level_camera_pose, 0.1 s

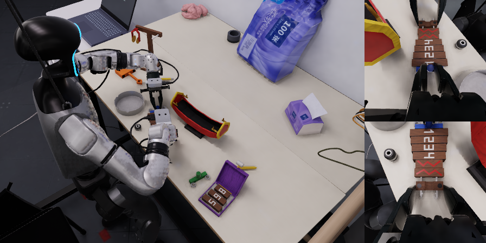R -64 837 665, -12 82 56, 98 0 20, 53. L -93 819 799, 13 73 -67, -98 0 -18, 14. Camera 851, 0 75 66, 100 0 0
R484709416488582556598500520053 L477705450513573433402500482014

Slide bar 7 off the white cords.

R485709412488582556598501520040 L476705450512573433402498481000
